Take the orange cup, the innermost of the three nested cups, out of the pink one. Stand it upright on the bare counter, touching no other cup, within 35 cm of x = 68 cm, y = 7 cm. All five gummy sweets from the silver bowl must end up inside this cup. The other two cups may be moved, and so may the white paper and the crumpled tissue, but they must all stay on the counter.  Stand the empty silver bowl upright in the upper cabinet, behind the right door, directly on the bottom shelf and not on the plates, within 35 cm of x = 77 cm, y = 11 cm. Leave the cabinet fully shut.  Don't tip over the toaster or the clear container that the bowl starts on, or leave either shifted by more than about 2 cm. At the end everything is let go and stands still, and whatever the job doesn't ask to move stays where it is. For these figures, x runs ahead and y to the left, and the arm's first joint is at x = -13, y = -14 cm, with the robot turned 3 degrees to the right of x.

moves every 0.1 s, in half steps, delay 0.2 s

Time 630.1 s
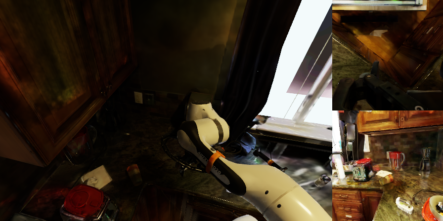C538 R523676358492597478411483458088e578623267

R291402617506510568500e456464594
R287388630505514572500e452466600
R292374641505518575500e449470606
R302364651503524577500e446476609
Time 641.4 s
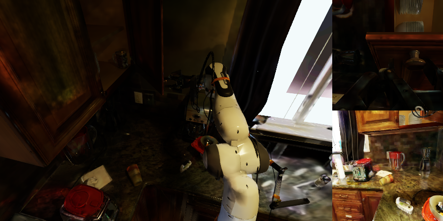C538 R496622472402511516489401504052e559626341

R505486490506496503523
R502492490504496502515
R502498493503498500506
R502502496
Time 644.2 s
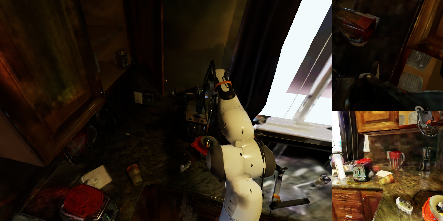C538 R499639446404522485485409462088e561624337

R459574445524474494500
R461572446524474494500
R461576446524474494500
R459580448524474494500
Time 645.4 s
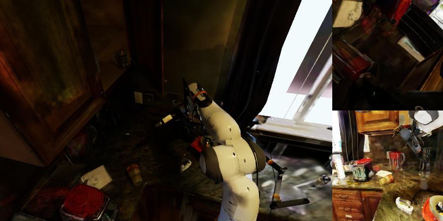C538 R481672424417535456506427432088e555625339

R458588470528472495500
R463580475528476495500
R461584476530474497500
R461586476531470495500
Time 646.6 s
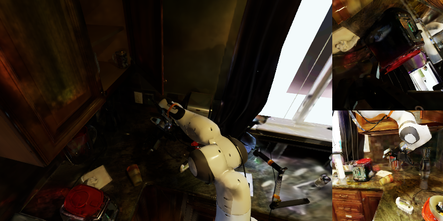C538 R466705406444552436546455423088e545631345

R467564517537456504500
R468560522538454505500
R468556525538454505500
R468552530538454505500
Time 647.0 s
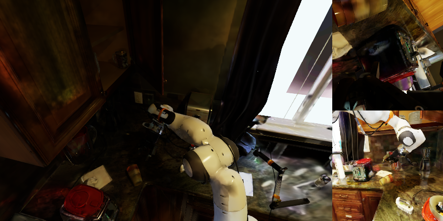C538 R462714403457561433564468430088e540634348

R467550532537454507500
R466546534537454507500
R468546536535454508500
R468544539534452507500
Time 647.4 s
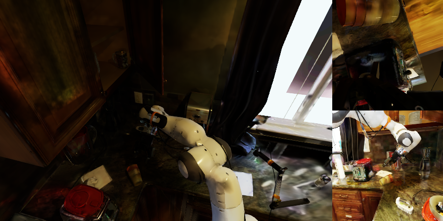C538 R459721403471569434580480444088e536638350

R466542540534452507500
R463540543534452507500
R462538544532452508500
R460536546532450508500
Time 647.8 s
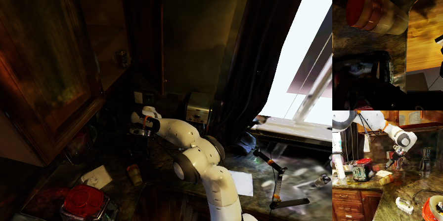C538 R456726405484576437592489463088e531642352

R459536547532450508500
R458536548531450509500
R456536547531450509500
R455538548529450508500
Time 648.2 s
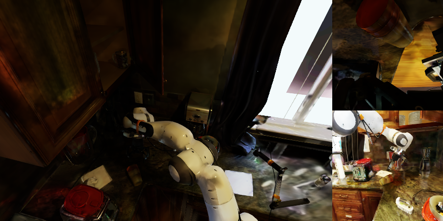C538 R453731407496583444599496487088e526647353

R453538547528450509500
R453536544527452508500
R456532541524456508500
R461528540521462508500
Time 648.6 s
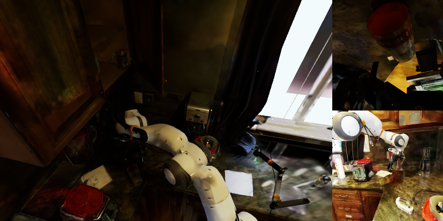C538 R450736410506588453599499512088e521651354

R466518534517476506500
R469514534517480506500
R471514533517480506500e498520513
R469514532517478506500e500520514
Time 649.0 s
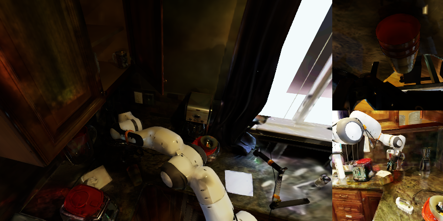C538 R447740412512591460596500529088e518655354

R467516529514478506500
R468516530513480507500
R472512529513486507500
R477508528510492507500
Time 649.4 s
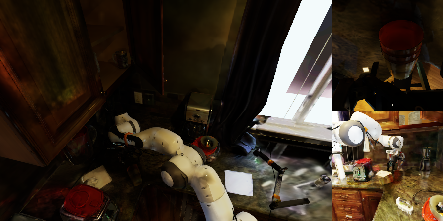C538 R445742413516592465592499539088e518656355

R479504525508494506500e501512510
R481500523508496506500
R481500523508498506500
R482500522508500506500
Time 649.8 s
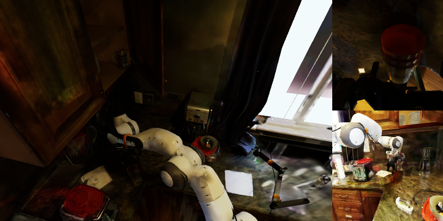C538 R444743414517593467590499543088e517657355

R484500518507500504500
R488502511
R491502505
R496502501
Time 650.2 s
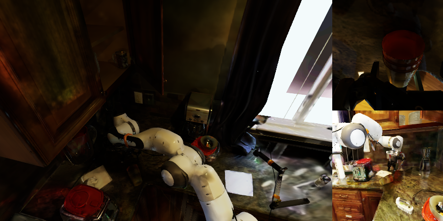C538 R443743416515594469590500544088e518658356

hold
hold
hold
hold
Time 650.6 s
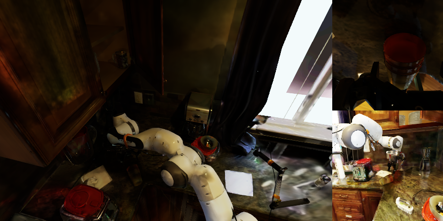C538 R442744417514594470590500544088e517659356

R500524500
R499544501
R499548501
R500554500
R501548499
R503540497e514510515
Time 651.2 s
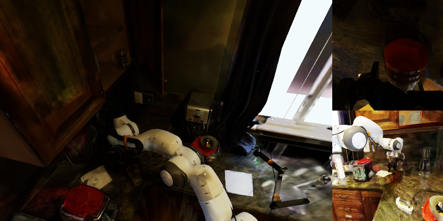C538 R441748417514594470590501544088e517661357

R503526497e517504515
R503522494
R504518496
R504520493
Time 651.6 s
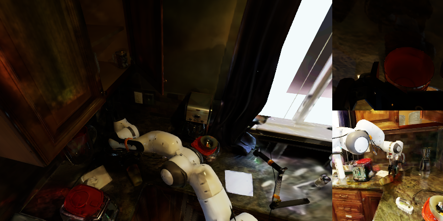C538 R441754418514594470590500544088e517664359

R504522493
R503524492e515500510
R505522490e518500513
R506516492
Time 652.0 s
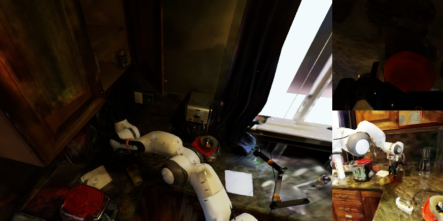C538 R441757418514594470590500544088e518665360

R506512492
R506506492
R506504492
R505504490
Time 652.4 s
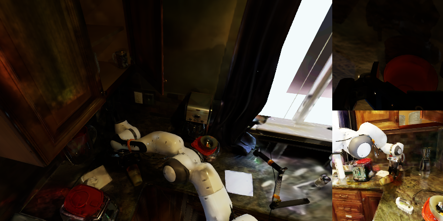C538 R441759418514594470590501543088e519667362

R506504492
R506502492
R506500495
R506496497
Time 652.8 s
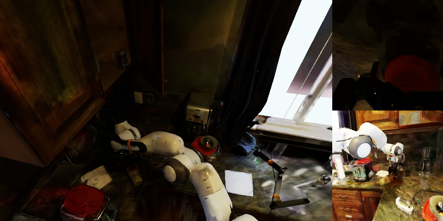C538 R441759418514594470590501543088e519667362

R506494497
R504492499
R504494499
R503496500
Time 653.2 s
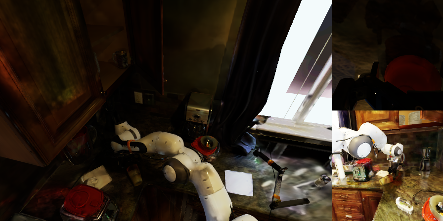C538 R441760417514594470590500544088e519666362

hold
hold
hold
hold
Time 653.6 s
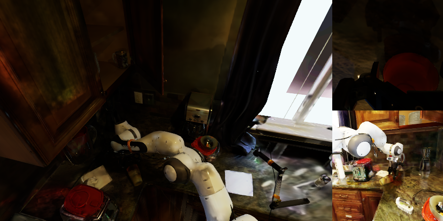C538 R441759417514594470590500544088e520665362

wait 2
R499500501501500501460
R499500501501500501460
R500500500500500500460
R501500499500500500460
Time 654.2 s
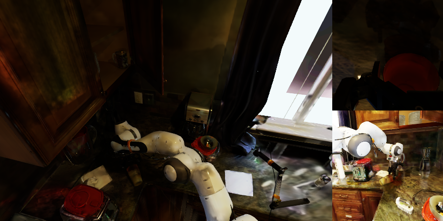C538 R441759417514594470590500544081e520665362

R501500499500500500460
R501500499500500500460
hold
hold
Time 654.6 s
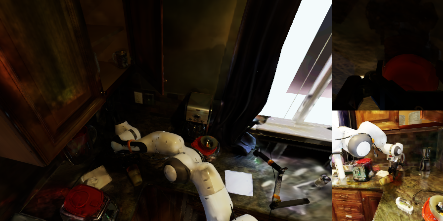C538 R441759417514595471590500544076e520665362

hold
hold
hold
hold
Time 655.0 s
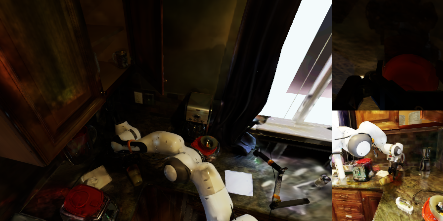C538 R441759417514595471590500544076e520665362

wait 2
R493496513
R485494525503500500490
R476488542506500503490
R467486556508500503490
R461482567514498506490
R458482570517498506490
R467490553513496505490e479554506
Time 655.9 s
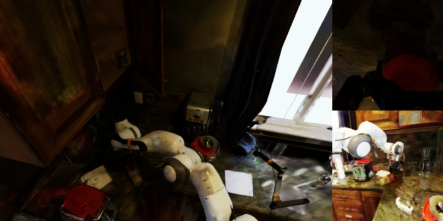C538 R439756422511596474591501542076e519666362

R467484553521496511490e501514507
R466476554526498516490
R472464549533500521490
R485452539536500521490
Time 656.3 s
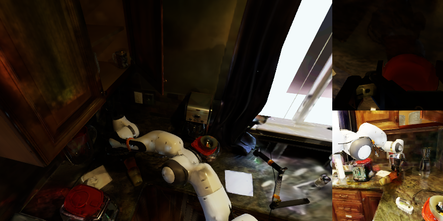C538 R434753430508599485590500544076e518668362

R501460516527500511490
R513472496514500503490
R514488489506500497490
R510498493
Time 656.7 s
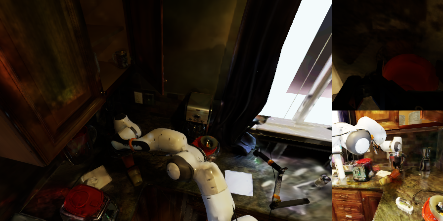C538 R430747438496600501590503544076e523661361

R506502497
R504502502
hold
hold
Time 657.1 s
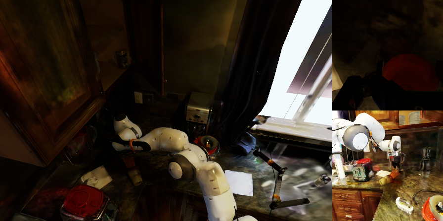C538 R431746436498600502590501544076e524657360

R499496501
hold
hold
hold
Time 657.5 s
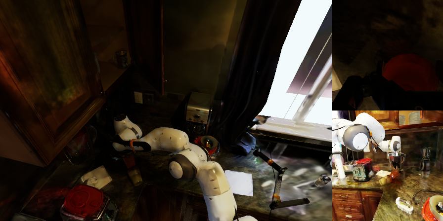C538 R431746436498600502590501544076e525657360

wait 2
R510498507513512499490
R522494515524522499490
R533490518533530497490
R545486515537534495490
R549482514538536494490
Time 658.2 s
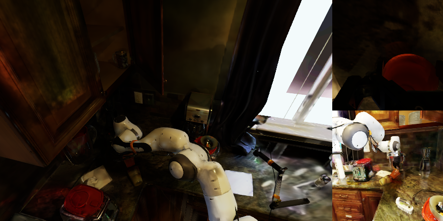C538 R431746438497600509593499538076e525655359

R549482514541536494490
R548480513541536494490
R545480513543536496490
R542480513541538497490
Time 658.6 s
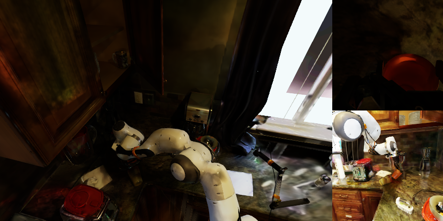C538 R437744442503596528598491519076e526648354

R541480514541538497490
R539478515541536497490
R536478518541536497490
R536478518541536497490
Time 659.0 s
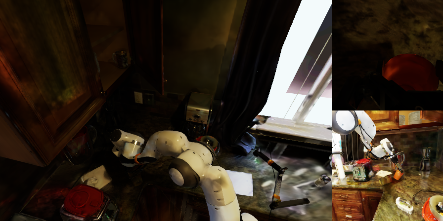C538 R444742445513588546599487497076e525643348

R538478517541536497490
R538476517543538496490
R538474517543538496490
R536472518541538494490
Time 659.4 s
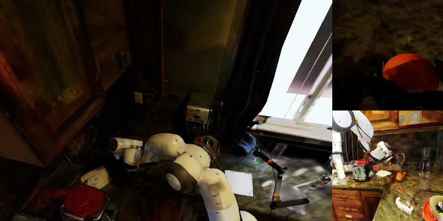C538 R449741448523577560597489477076e522642345

R533474518541538494490
R531478521543538496490
R526482525544538494490
R515500524537532495490
